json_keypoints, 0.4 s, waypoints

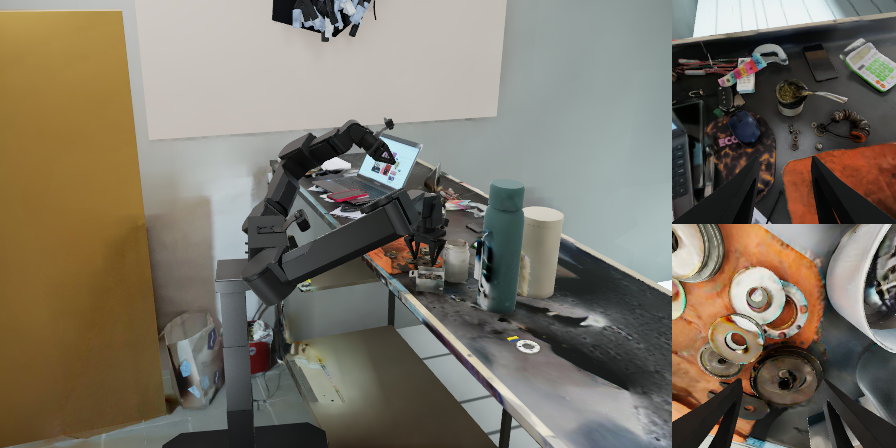R 559 -91 32, 0 0 -100, 65 -76 0, 61. L 544 318 224, 77 0 -64, 0 -100 0, 40. Base. Camera 76 -1732 756, 13 93 -34, 99 -13 0
{"right": {"points": [558.2, -90.8, 151.9, 532.3, -60.0, 31.8, 584.8, -122.2, 32.1]}, "left": {"points": [452.0, 317.6, 300.5, 544.1, 288.1, 223.4, 544.0, 348.2, 223.7]}, "base": [0.0, 0.0, 0.000]}

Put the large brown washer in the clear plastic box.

{"right": {"points": [558.8, -90.9, 147.9, 532.4, -59.6, 27.8, 586.0, -122.9, 28.1]}, "left": {"points": [451.9, 317.3, 300.5, 544.1, 288.2, 223.4, 544.0, 347.6, 223.8]}}
